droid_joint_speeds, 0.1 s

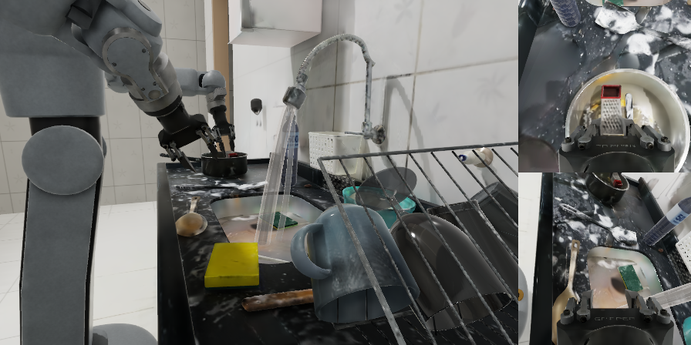R joints -149 28 72 136 6 -3 -26, 263 -228 135, 50 52 -69, 87 -27 42, 49. L joints 30 -32 14 -86 0 17 74, 488 262 76, 9 -40 -91, -100 -1 -10, 31. Camera 105 -843 245, 41 89 -20, 91 -42 0

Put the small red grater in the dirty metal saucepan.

[0.00, 0.00, 0.00, 0.00, 0.00, 0.00, 0.00, 0.51, 0.06, -0.06, 0.02, 0.10, 0.04, -0.08, -0.12, 1.00]
